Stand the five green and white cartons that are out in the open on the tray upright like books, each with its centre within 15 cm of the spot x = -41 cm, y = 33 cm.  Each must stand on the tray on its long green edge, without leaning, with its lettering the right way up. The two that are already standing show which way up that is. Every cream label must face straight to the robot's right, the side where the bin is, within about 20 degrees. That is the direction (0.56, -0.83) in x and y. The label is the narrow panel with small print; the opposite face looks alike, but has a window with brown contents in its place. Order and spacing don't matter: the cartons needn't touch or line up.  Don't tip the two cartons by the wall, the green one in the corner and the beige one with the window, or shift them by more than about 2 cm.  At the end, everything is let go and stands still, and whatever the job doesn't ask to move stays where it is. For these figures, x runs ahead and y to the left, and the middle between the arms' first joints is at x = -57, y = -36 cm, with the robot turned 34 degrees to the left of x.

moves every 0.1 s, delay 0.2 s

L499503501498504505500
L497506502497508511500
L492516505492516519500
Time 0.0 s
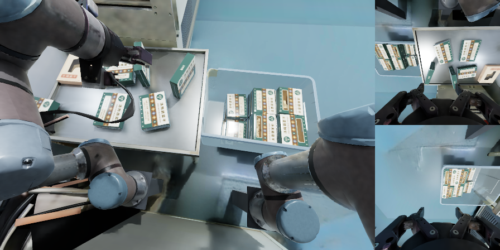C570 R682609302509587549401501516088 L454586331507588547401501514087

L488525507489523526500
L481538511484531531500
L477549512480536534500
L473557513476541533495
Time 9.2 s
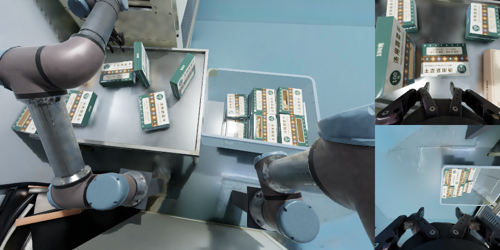C570 R682609302509587549401501516088 L386666430502598479400501495060

hold
hold
hold
hold
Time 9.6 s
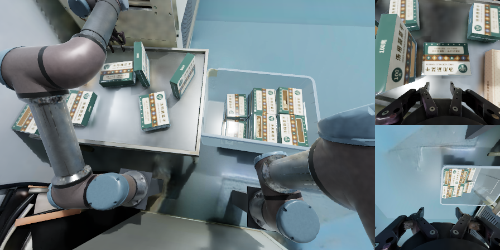C570 R682609302509587549401501516088 L386666430502598479400501493060

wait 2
L499512498
L499524497
L499537495
L499546494
L500547493
L500546493
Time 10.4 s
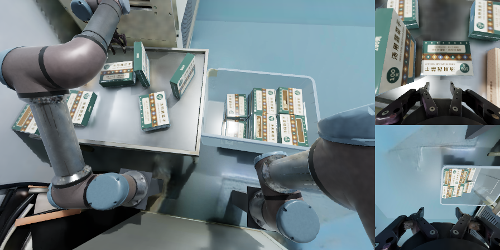C570 R682609302509587549401501516088 L386671430502598480400501493060

L500538489
L500530485
L501520477
L501511471
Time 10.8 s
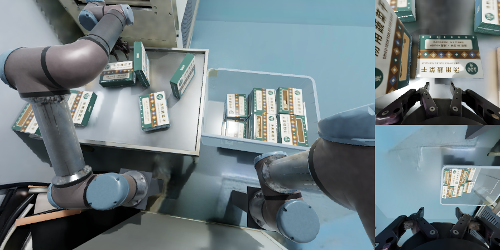C570 R682609302509587549401501516088 L386681429502598479400501493060

L502504461
L503501452
L508500449500507500500
L513499448500513500500
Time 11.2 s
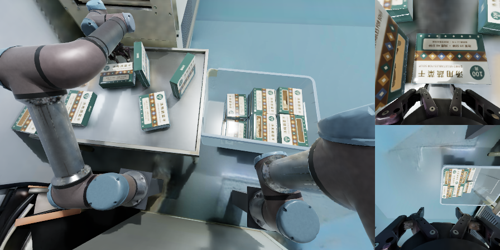C570 R682609302509587549401501516088 L387686423502598479400501493060

L514498447500517500500
L512498446500518500500
L506498441500514501500
L501498437500509501500
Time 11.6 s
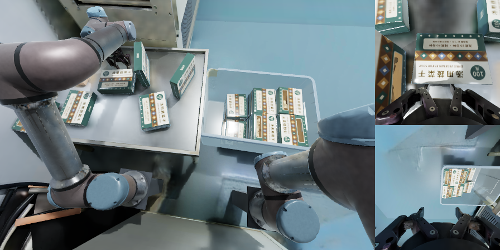C570 R682609302509587549401501516088 L389686410500598479400501501060

L497499433500505501500
L494499431
L492499429
L491499429
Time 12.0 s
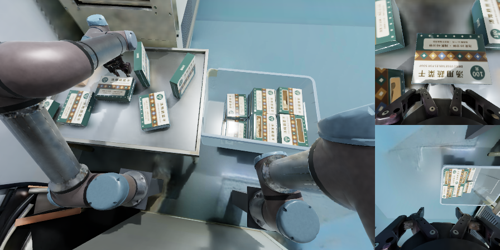C570 R682609302509587549401501516088 L390686395498598479401500511060

L491499428
L491499428
L491499428
L491499428
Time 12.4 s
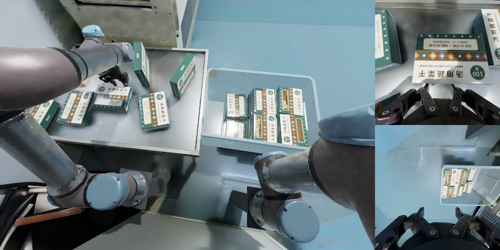C570 R682609302509587549401501516088 L389686379498598479401500511060

L491499428
L491499428
L491499429
L491499430
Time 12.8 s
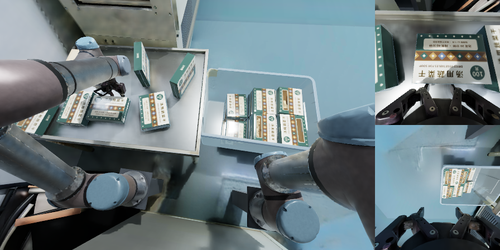C570 R682609302509587549401501516088 L387685362498598479401500511060

L492499438
L493499445
L494500457
L495500467
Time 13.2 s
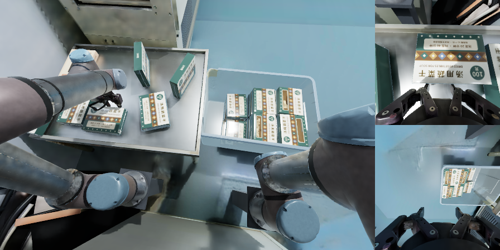C570 R682609302509587549401501516088 L385685345498598479401500511060

L496500478
L498500487
L498499493
L499499496
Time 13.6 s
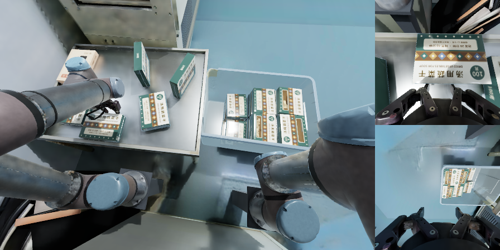C570 R682609302509587549401501516088 L384685337498598479401500511060

L499499497
L499500497
L499500497
L499500497
L499497498500503497500
L500493498500506495500
L500490498500508492500
L500487498500508489500
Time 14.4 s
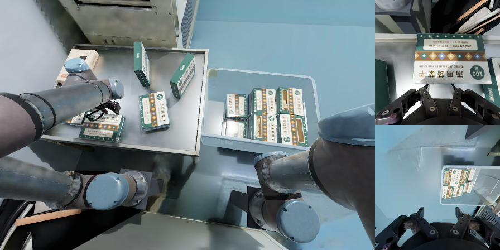C570 R682609302509587549401501516088 L384685336498598480401501512060

L501486497499508485500
L501485496498508482500
L502485495497509479500
L503487495495509477500
